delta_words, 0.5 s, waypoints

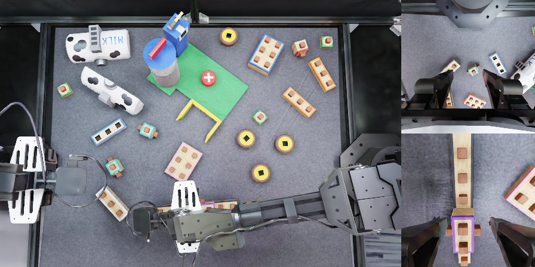R -26 782 -96, 0 100 2, -7 -2 100, 53. L -312 651 -12, 1 100 0, 0 0 100, 53. Camera 844, 0 99 12, 100 0 0

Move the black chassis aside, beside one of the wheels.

R right 4 down 41 away 1 cw 1 tipright 1 open 1 L tipaway 0 open 1
